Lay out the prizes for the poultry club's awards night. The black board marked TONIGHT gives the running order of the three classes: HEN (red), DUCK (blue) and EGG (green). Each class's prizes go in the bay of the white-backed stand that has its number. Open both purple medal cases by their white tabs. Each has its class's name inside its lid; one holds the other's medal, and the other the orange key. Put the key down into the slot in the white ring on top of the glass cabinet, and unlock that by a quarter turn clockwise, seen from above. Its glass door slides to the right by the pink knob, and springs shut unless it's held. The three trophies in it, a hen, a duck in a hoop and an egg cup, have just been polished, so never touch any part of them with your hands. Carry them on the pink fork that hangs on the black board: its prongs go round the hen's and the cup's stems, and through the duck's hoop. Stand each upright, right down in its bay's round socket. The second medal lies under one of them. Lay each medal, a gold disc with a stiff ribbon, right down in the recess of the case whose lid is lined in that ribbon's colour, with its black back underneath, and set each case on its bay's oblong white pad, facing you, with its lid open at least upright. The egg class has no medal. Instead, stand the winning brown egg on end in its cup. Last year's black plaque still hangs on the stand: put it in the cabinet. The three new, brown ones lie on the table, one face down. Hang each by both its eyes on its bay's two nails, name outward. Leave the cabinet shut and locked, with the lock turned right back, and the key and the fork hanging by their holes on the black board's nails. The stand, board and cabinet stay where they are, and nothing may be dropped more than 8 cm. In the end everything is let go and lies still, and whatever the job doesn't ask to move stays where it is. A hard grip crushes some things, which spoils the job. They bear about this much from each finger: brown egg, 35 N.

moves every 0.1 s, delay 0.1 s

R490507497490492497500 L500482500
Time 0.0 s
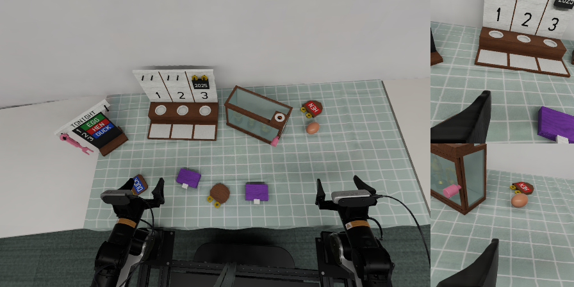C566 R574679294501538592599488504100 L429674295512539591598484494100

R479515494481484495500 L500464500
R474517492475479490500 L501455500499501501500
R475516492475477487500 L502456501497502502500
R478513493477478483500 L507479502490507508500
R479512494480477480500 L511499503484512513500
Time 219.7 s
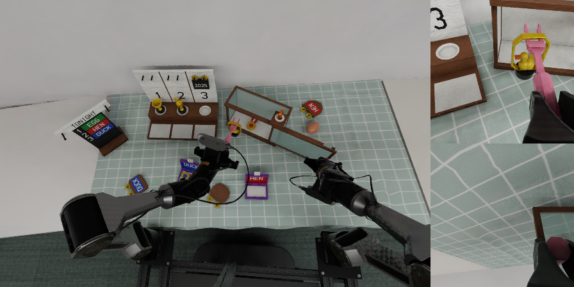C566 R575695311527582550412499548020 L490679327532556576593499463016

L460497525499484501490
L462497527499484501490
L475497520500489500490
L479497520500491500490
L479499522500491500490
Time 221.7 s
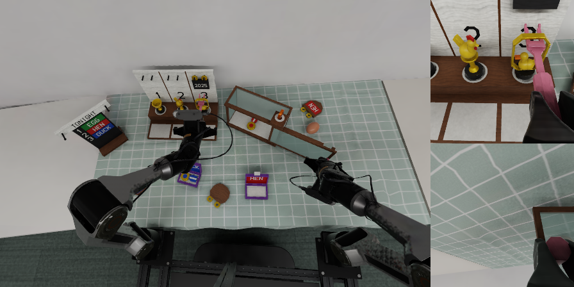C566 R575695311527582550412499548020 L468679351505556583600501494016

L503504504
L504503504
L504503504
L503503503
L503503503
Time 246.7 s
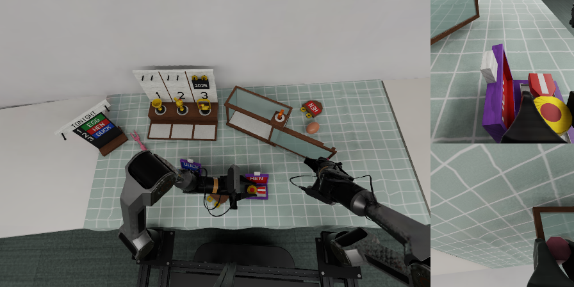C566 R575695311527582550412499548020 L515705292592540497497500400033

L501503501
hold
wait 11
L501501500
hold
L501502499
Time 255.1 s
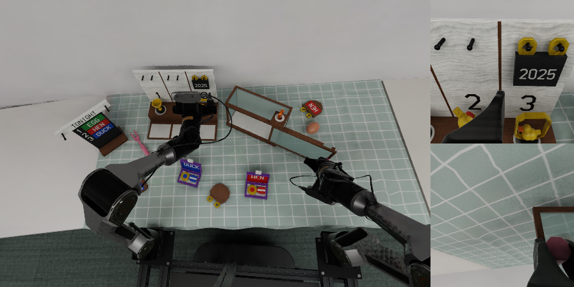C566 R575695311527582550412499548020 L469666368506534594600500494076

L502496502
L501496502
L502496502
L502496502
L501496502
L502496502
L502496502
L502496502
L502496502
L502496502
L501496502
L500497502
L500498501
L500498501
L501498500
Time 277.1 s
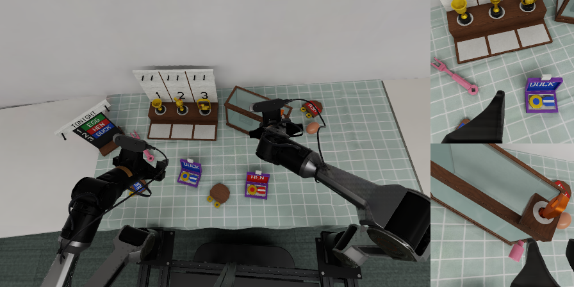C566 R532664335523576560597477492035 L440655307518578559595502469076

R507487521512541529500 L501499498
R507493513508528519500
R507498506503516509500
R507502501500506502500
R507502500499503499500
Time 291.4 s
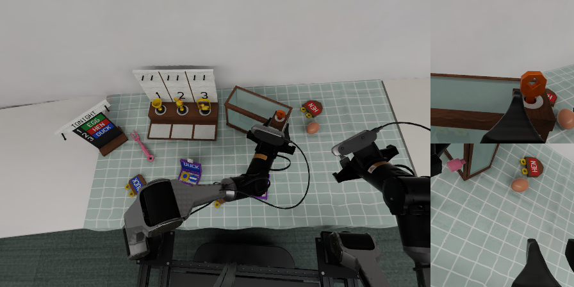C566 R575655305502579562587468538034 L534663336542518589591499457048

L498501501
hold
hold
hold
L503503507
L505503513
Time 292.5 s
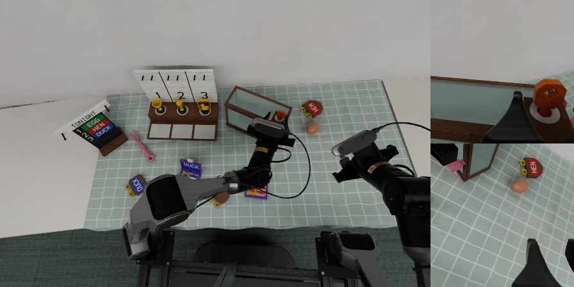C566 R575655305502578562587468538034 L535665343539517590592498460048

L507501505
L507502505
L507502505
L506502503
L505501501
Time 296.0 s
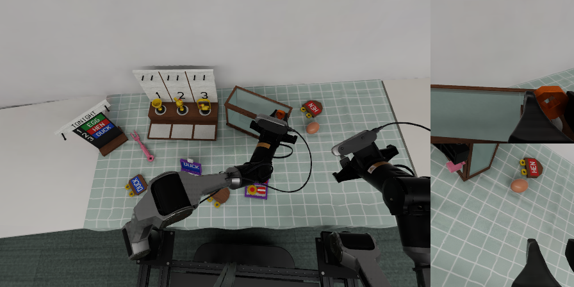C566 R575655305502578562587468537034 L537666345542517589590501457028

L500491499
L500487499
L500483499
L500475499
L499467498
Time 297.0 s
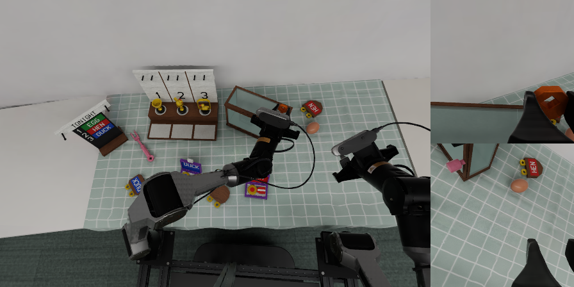C566 R575655305502578562587468537034 L538658346544517588590501456027

L499495498
L499494497
L498495498
L498495498
L498495498
L498495497
L498495497
L499496498
L499497498
L499498498
L499498498
L499498498
L499498498
L499498498
L499498498
L499498498
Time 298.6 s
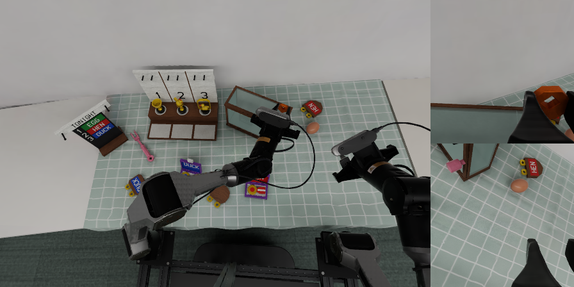C566 R575655305502578562587468537034 L538657346544517588590500456027

L499499498
L500501498
L500502498
L500502498
L476503513499495501490
L452504528499489501490
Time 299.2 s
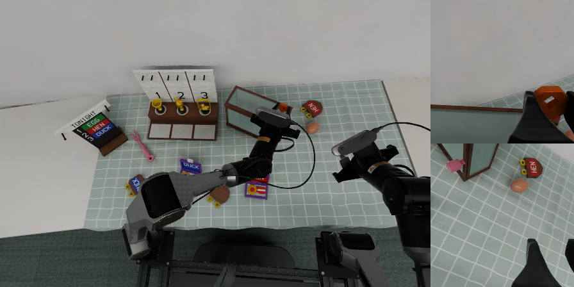C566 R575655305502578562587468537034 L537656345544516588590500456027

L433504538499485501490
L422503543500482500490
L420501538501481500490
L421500533501482500490
L421499526501483500490
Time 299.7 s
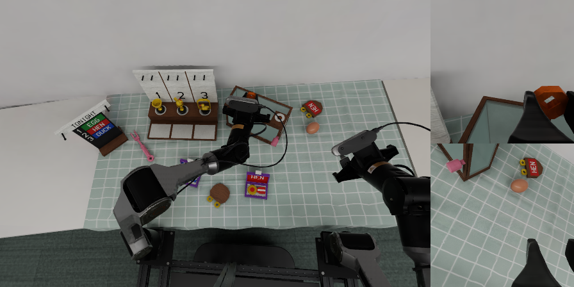C566 R575655305502578562587468537034 L511658360525519595597501475027

L420500522501483500490
L420500518501482500490
L420500514501482500490
L420501509501483500490
L419501506501482500490
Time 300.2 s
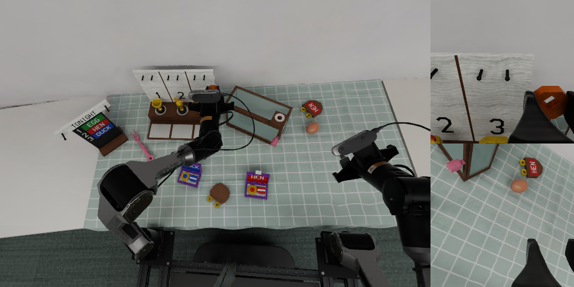C566 R575655305502578562587468537034 L480658369502520598600501498027

L421501501502483500490
L421501497502483501490
L422501492502483501490
L424501489502483501490
L426501485502483501490
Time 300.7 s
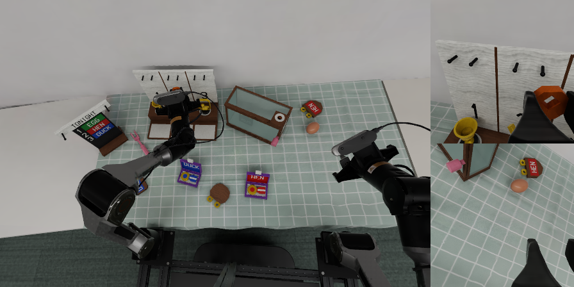C566 R575655305502578562587468537034 L448659369479520596598501521027

L427501482502483501490
L429501478501483501490
L431501474501483501490
L434502470502483501490
L435502467502483501490
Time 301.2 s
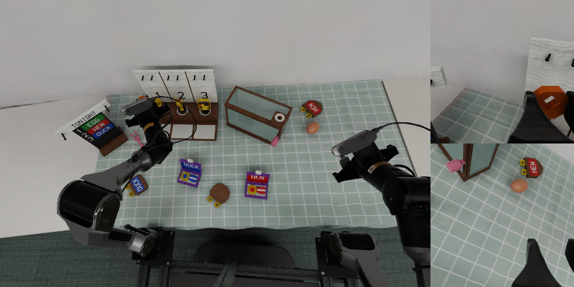C566 R575655305502578562587468537034 L419660362457519588590501543027

L439503467502484501490
L443503467502484501490
L455507483502489501490
L465510498501493501490
L480508504501497501490
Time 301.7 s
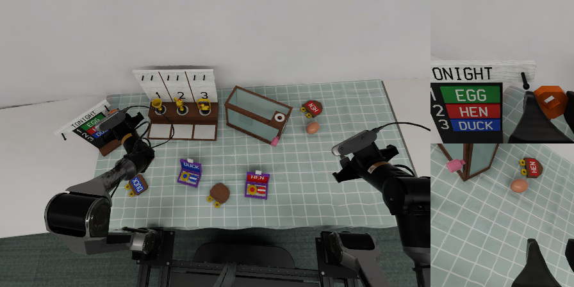C566 R575655305502578562587468537034 L397662351440518578579500561027

L490507504
L496503504
L497502503
L497502503
L497502503
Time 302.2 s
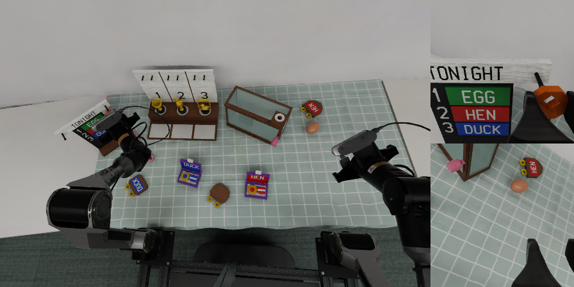C566 R575655305502578562587468537034 L393664352439518577579500562027

L497501502
L497501502
L497501501
L497501501
L497501501
L497501501
L497501501
L497501501
L498500501
L498499501
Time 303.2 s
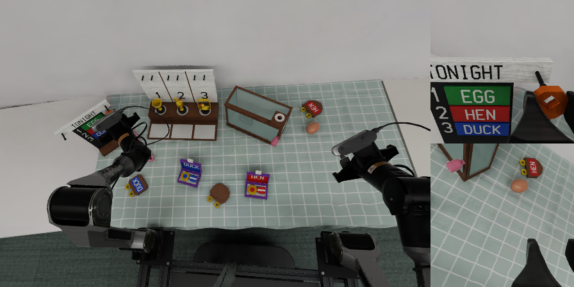C566 R575655305502578562587468537034 L393665352439518577579501562027

hold
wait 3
L500499500501500502490
L499499501502499502490
L499499501502499503490
L499500500502499502490
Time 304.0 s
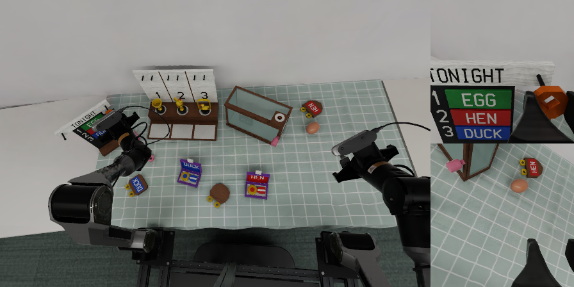C566 R575655305502578562587468537034 L392664353438516577578501563027

hold
hold
hold
hold
hold
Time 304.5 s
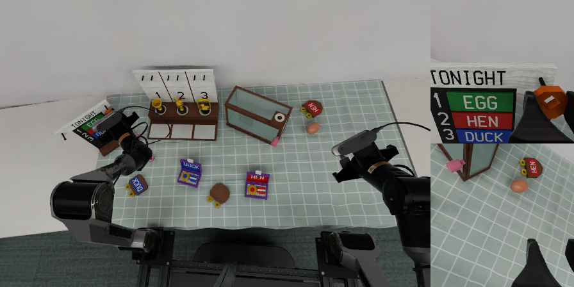C566 R575655305502578562587468537034 L392664353437513577577501563027

hold
hold
hold
hold
hold
hold
L500501501
hold
L501500502
hold
hold
L501498501
L501498501
L501498501
L501498501
L501498501
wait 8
L499500501
L498500502
L497500503
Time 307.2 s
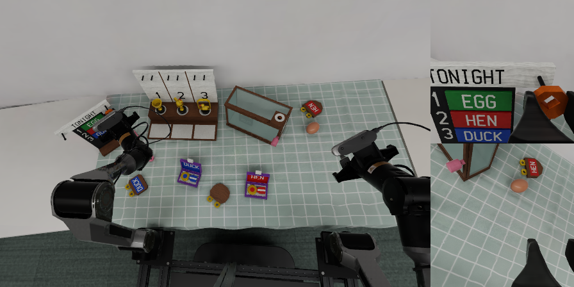C566 R575655305503578562587468537034 L392664353437513577577501563027

L496500503
L496502504
L497503504
L497503504
L497503504
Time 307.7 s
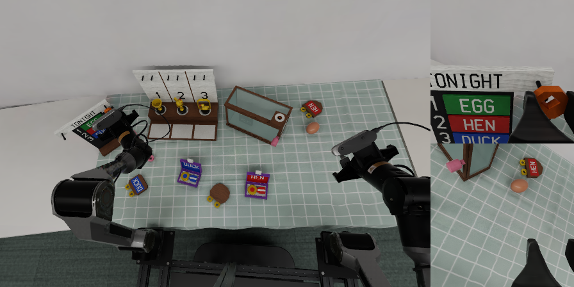C566 R575655305503578562587468537034 L391663355437512577577500564027

L497503505
L497502505
L498501504
L499501503
L499501503
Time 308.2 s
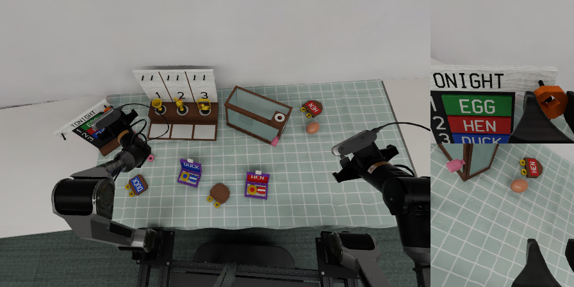C566 R575655305503578562587468537034 L390664355437513576577500564027

L500501503
L500501502
L500501502
hold
hold
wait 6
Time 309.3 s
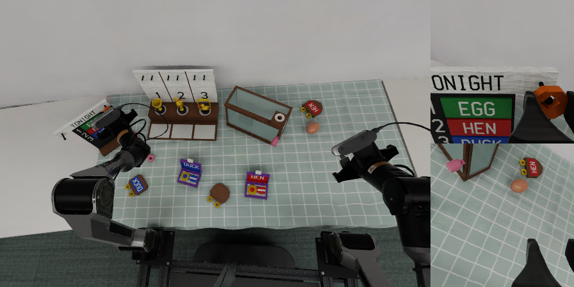C566 R575655305503578562587468537034 L390664356437513577577501563027

hold
L498500502499500500490
L496500503498500500490
L495500505
L495499505498499500490
L496500505
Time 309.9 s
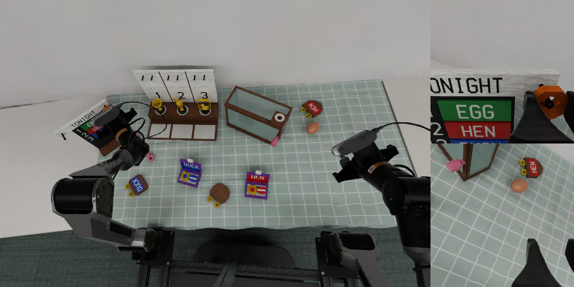C566 R575655305503578562587468537034 L389664357438515577578502563027

L497501503
L497502501
L498503500
L498503499
L499503499
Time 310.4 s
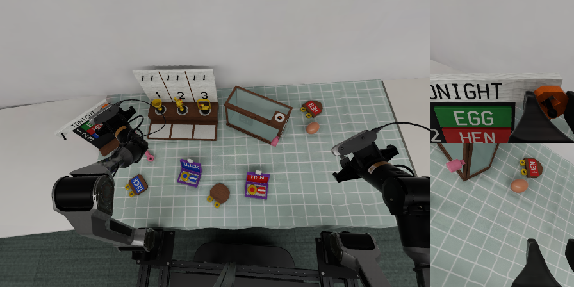C566 R575655305503578562587468537034 L388664359437515576577503563027

L499502499499499499518
L499501499499499499518
L499501498499499500514
L499502498
L498502497
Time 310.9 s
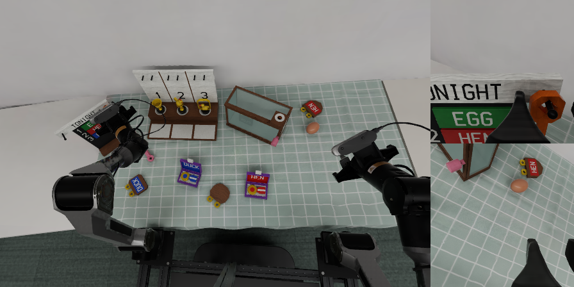C566 R575655305503578562587468537034 L388664359437515576578503563044

L498501497
L498502497
L498502497
L498501497
L498501497
L498502497
L498502497
L498502497
L498502497
L499502497
L499501498
L499501498
L499501498
L499501498
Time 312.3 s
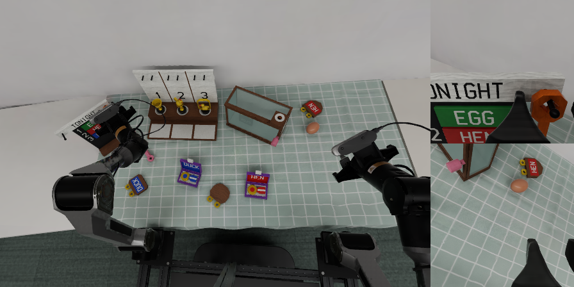C566 R575655305503578562587468537034 L388665359437516576577503564044

L499500498
L499501498
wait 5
L511496486
L523491473
L534489479496507503500
L539489493492514507500
L546497512485525514500
L554506524480533520500
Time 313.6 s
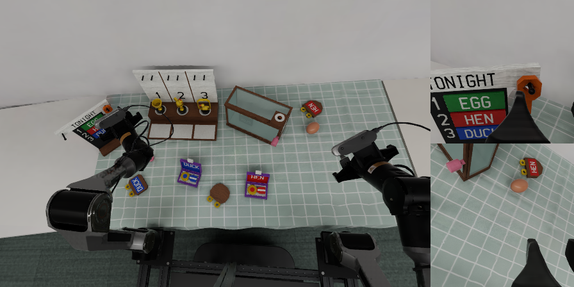C566 R575655305503578562587468537034 L397662353442518579581510557044

L558513525477538524500
L558516522477538526500
L554518514477537528500
L549519509479536529500
L543520502480536531500
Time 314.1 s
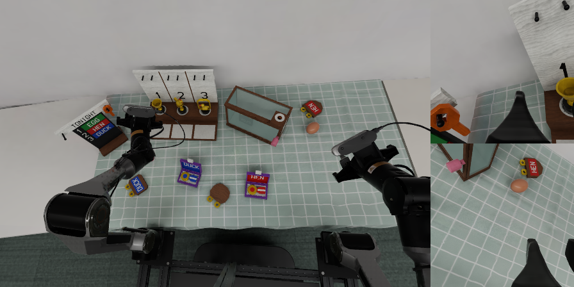C566 R575655305503578562587468537034 L419670360478533592587550503044

L538522497480535531500
L531524491480534533500
L526525487480534534500
L517526482481533535495
L510526479481533536495
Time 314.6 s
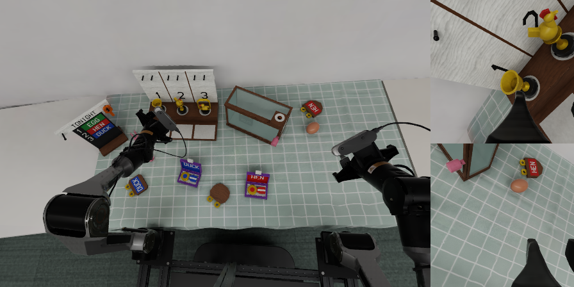C566 R575655305503578562587468537034 L433681356503555583546573450043

L501526477481532537500
L494524475481532537500
L485522473481531538500
L478519472481530538500
L469515473480529539500
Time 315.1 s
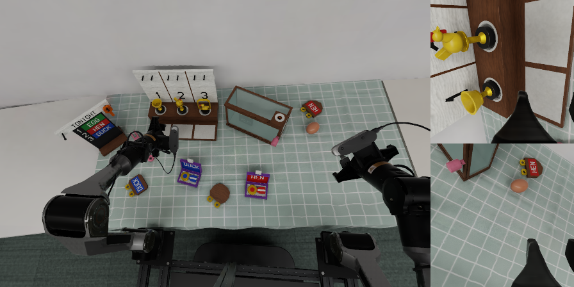C566 R575655305503578562587468537034 L432693345503577563480563425040

L463511473480528540500
L454505474479527541500
L448502474478527542500
L454505485483520533500
L463510495488513523500
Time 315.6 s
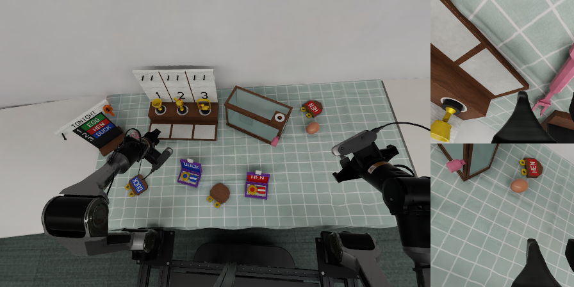C566 R575655305503578562587468537034 L416698335479587544428516433040

L478509501494506512500
L489505501497503506500
L495500501
L497499501
L497500501
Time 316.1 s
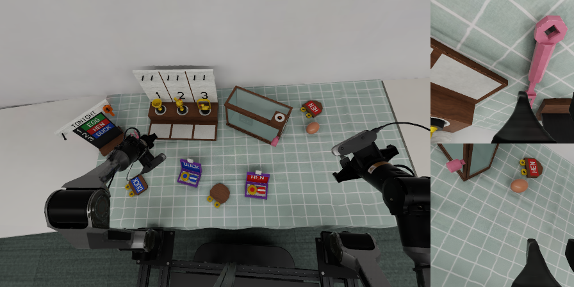C566 R575655305503578562587468537034 L409700334470587540421501439040

L497500501
L498499501
L498499501
L498499501
L498499501
L498500501
L498500500
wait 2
L495510504
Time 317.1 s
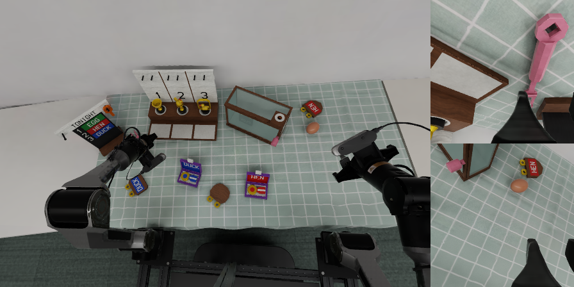C566 R575655305503578562587467537034 L409700335470586540420501439040

L492517508501499500500
L491521509
L494515508
L495513507
L496512505
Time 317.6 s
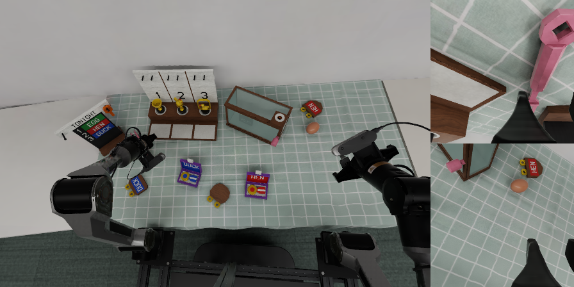C566 R575655305503578562587467537034 L406706337469586540421501439040

L496511505
L497509505
L497507505
L497506505
L497506505
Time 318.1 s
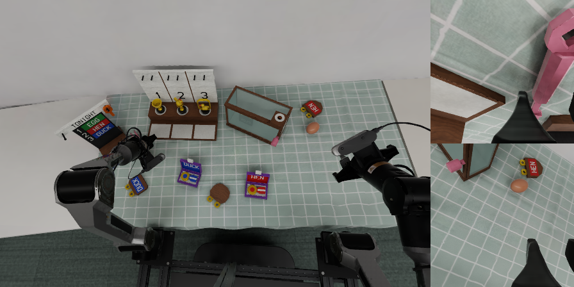C566 R575655305503578562587467537034 L404710338469586540421500439040

L497507505
L498505503
L499502502
hold
hold
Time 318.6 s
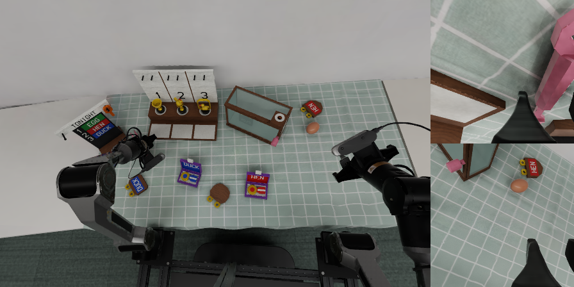C566 R575655305503578562587467537034 L404712340470586540421501439040

hold
L500500501501500500461
L500500501501500500461
L501500500500500500477
L501501499500500500485
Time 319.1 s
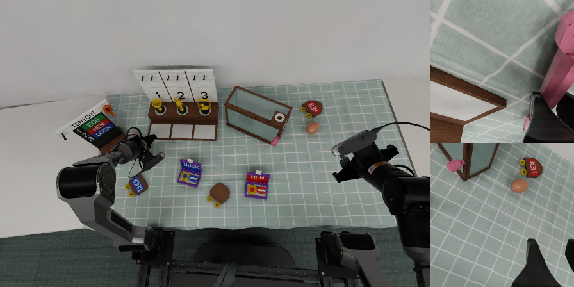C566 R575655305503578562587467537034 L404712340470586541421501439016

L500501499500500500485
L500501499500499500485
hold
hold
hold
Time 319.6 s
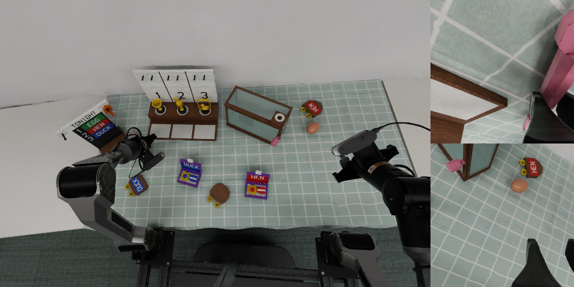C566 R575655305503578562587467537034 L404712340470586542421502438016

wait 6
L500491499
L500482498
L499476497501496497490
L498471498505492494490
L494474494512479486490
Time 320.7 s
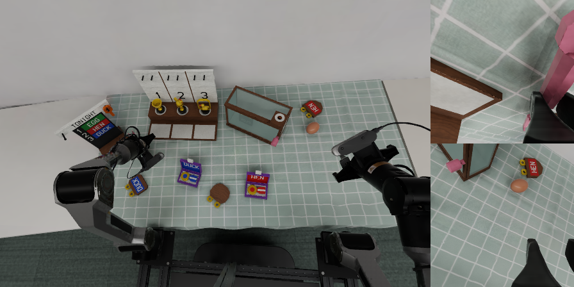C566 R575655305503578562587467537034 L404709339470587539423502437016

L489478489517467480490
L488484486520461476490
L490488487521460475490
L491488489522461475490
L491487490522461476490
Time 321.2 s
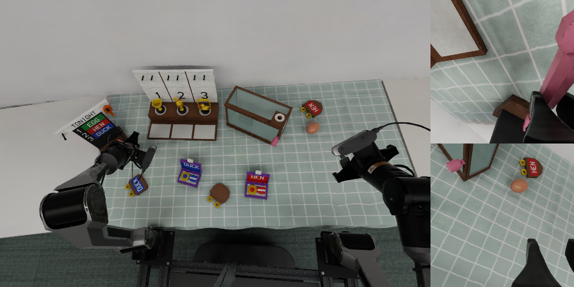C566 R575655305503578562587467537034 L399703333473586542463531412016

L490486492523461476490
L490485493523461476490
L488484495524461476490
L487482497525462476490
L484481499526462477490
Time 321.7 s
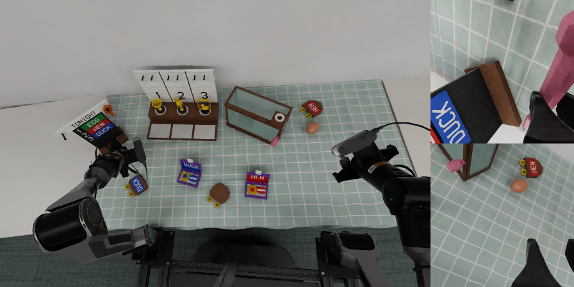C566 R575655305503578562587467537034 L394699327474583549526555421016

L482480500526462477490
L480478501527462477490
L478476502528462478490
L475474502529463478490
L473473502530464479490
